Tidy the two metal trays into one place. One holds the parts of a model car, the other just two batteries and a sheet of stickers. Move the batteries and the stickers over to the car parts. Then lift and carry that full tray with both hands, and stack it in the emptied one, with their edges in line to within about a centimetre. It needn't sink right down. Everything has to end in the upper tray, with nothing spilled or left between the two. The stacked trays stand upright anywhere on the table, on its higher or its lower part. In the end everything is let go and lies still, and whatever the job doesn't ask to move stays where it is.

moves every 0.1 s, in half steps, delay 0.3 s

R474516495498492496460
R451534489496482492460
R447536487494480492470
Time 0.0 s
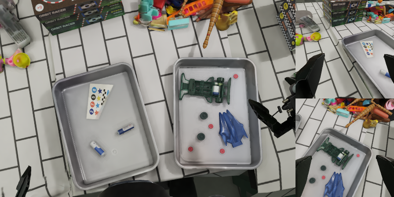C579 R561628279460564566587502550082e579619215 L426650242525525593597492476082e434668186

R443540489493478490489
R437542488493474488500
R439540489493474488500
R439540487493472486500
R435542486493470486500
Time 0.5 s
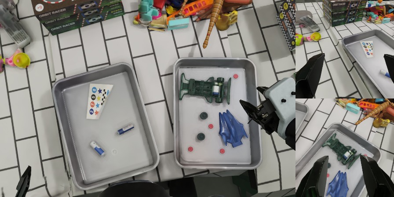C579 R551636277457569558579498561039e579619215 L426650242525525593597492476082e434668186

R447534487495474490500
R447536487495474490500
R443540489495470486500
R453532489495476490500
R453532489495474490500
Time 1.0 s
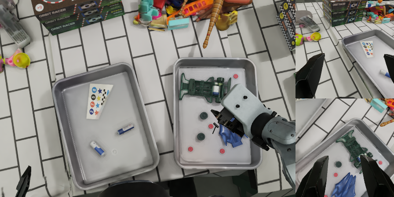C579 R538644275454576545565494576039e578617219 L426650242525525593597492476082e434668186

R445536489493472488500
R454530491495476490500
R454530491495476490500
R450534491495472488500
R458526492496476492500
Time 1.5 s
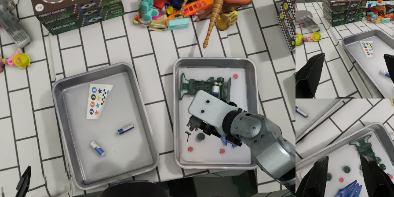C579 R526653272454584530545492589039e576615227 L426650242525525593597492476082e434668186

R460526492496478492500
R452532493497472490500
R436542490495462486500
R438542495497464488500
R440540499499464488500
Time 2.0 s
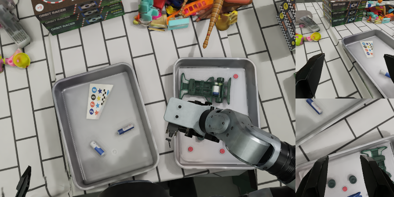C579 R515661268457589516524495597039e570613237 L426650242525525593597492476082e434668186

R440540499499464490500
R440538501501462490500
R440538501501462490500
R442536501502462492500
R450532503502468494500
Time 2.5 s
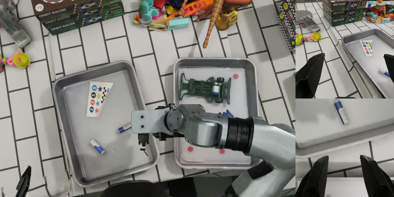C579 R501672264465594498492500600039e556614251 L426650242525525593597492476082e434668186

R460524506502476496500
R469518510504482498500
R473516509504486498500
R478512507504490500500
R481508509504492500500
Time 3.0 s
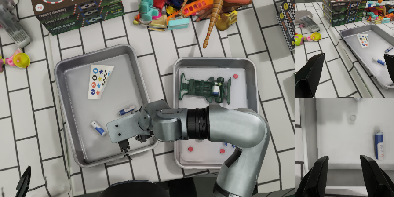C579 R490680261472595488468503595039e544618258 L426650242525525593597492476082e434668186

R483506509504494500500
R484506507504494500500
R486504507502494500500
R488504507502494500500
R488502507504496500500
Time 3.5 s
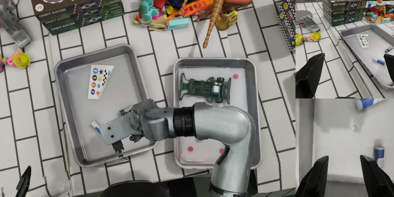C579 R486684261474595486462503593039e539620259 L426650242525525593597492476082e434668186

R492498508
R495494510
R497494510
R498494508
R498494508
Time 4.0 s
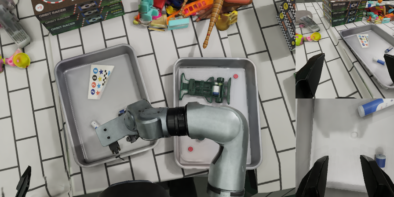C579 R484686260475595484459504591039e536621260 L426650242525525593597492476082e434668186

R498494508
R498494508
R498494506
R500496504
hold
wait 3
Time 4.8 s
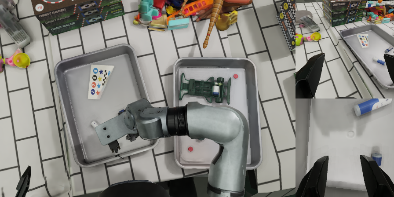C579 R484685262474596486459503591039e536620259 L426650242525525593597492476082e434668186

R501476512502498494500
R503452524505498490500
R505460548511500479500
R509484555512502473500
R509498551511502475500
R510510543509502480500
R508520533507502486500
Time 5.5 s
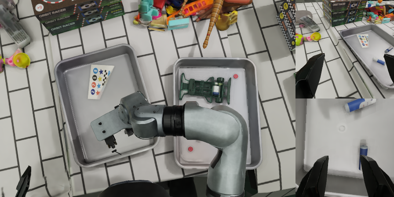C579 R484678267484598491457502590039e532616258 L426650242525525593597492476082e434668186

R507524524505502488500
R509522521505502490500
R507520518505502490500
R507518516502502492500
R507516516502502492500
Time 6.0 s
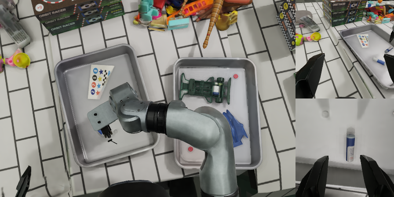C579 R485681273495600496457501590039e526617258 L426650242525525593597492476082e434668186

R507516516502502492500
R505516512502500494500
R506512508
R506506506
R506504504
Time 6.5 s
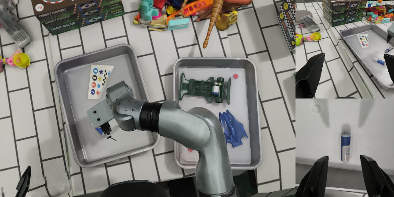C579 R485684276499600498457502590039e523619258 L426650242525525593597492476082e434668186

R506504502
R504504502
R504502502
hold
hold
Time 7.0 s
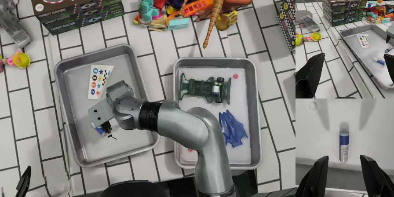C579 R485685276500600498457502590039e523620258 L426650242525525593597492476082e434668186

hold
R500506500
R500512500502500498500
R498516500
R498514500
R500514502502498500500
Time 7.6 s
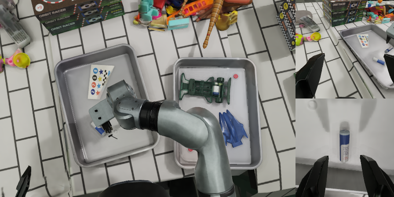C579 R486686276500600498457502590039e523620258 L426650242525525593597492476082e434668186

R500514502
R500516502
R498514500
R498514500
R498514502
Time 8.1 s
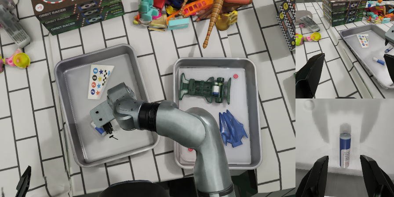C579 R486689276501600499457502590039e522622258 L426650242525525593597492476082e434668186

R498516502
R498514502
R498508500
R500500500
hold
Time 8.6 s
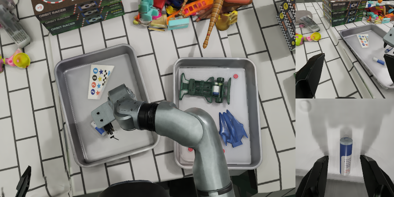C579 R486692276501600499457502590039e522624258 L426650242525525593597492476082e434668186

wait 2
R500500500500500500470
R500500500500500500470
R500500500500500500482
R500500500500500500495
R500500500500500500495
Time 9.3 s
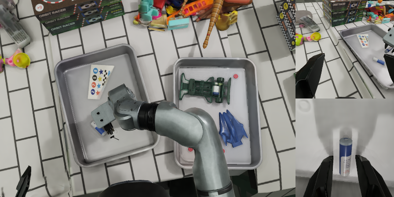C579 R486692276501600499456501590013e522624258 L426650242525525593597492476082e434668186

R500500500500500500495
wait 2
R508468500
R516434499
R546412497498486500490
R567414488496472500490
R581440488496466500504
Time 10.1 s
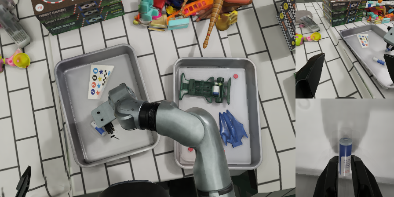C579 R487687278501600501456500590013e526621258 L426650242525525593597492476082e434668186

R579468486498462498500
R575482488498464496490
R577492492500464496490
R575504492500462498504
R574510494500464498500
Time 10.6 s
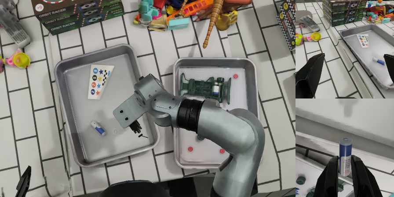C579 R504674277500600499440500580013e543611255 L426650242525525593597492476082e434668186

R570524494498466498490
R566536494498466496490
R562542495498468498504
R540530496500476498500
R522530497500482500490
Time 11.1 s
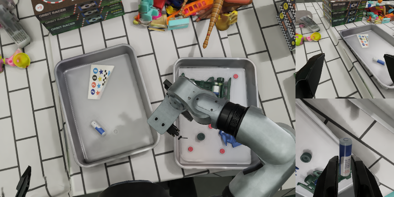C579 R521677276501600499424501565013e557612250 L426650242525525593597492476082e434668186

R512534499500488500490
R512536499500492500504
R510528501
R506524500500494500490
R506520500
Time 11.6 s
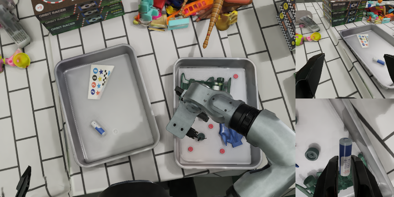C579 R528684275501600499416501555013e561616249 L426650242525525593597492476082e434668186

R504518500500496500504
R504516500
R504516498500496500490
R504516498
R500510498498496500504
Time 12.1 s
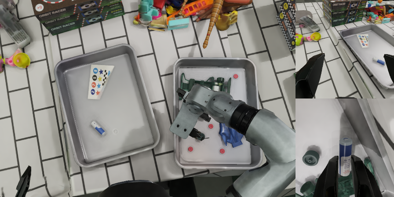C579 R530690276501600500415501553013e562618250 L426650242525525593597492476082e434668186

R498504500
R498502498498498500490
hold
R498502496498500500504
hold
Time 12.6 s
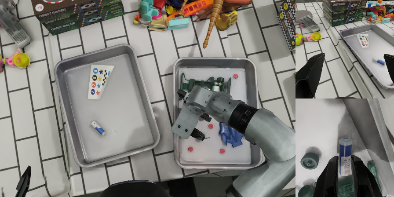C579 R530691276501600500414501551013e562619250 L426650242525525593597492476082e434668186

R498500498500500500490
hold
R498500500500500500504
hold
R498498502500500500490
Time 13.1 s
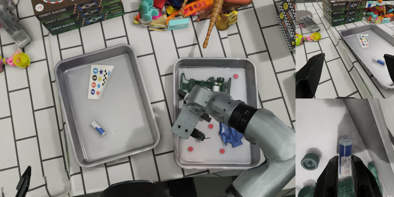C579 R530692275501600500414501551013e562619250 L426650242525525593597492476082e434668186

hold
R500500500500500500504
hold
R500500500500500500525
R500500500500500500525
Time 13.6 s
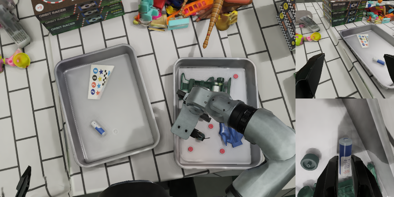C579 R530692276501600500414501550013e562619250 L426650242525525593597492476082e434668186

R500500500500500500516
hold
hold
hold
hold
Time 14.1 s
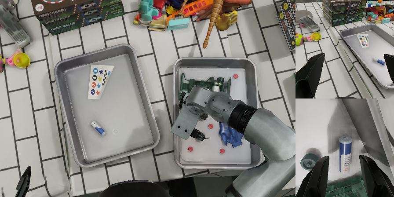C579 R530692276501600500414501550037e562619250 L426650242525525593597492476082e434668186

R492468498
R486438497
R459418490502486502500
R439418483502470502500
R427434478504460502500
R425450480506460502500
R449470485504472500500
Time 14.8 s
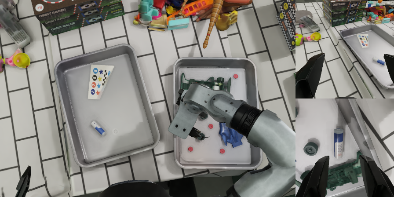C579 R525679275502600503410500544037e560614249 L426650242525525593597492476082e434668186

R445476487504472500500
R435476486506466502500
R449482489506474502500
R448484491506474504500
R438484491508468502500
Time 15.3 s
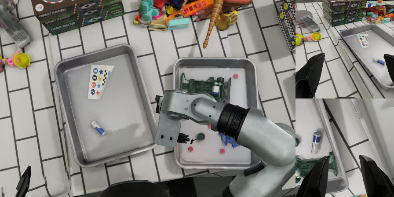C579 R511672272501600507402499518037e554610251 L426650242525525593597492476082e434668186

R422486490510460503500
R418486491512460503500
R420492492514460505500
R420494492514458505500
R424498494514458505500
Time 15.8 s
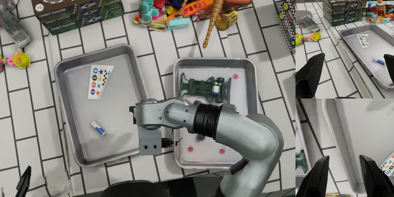C579 R499670268498599510400498496037e545609254 L426650242525525593597492476082e434668186

R422502496514458505500
R424510494514458505500
R426514494514460505500
R432522496514462503500
R440526499512464503500
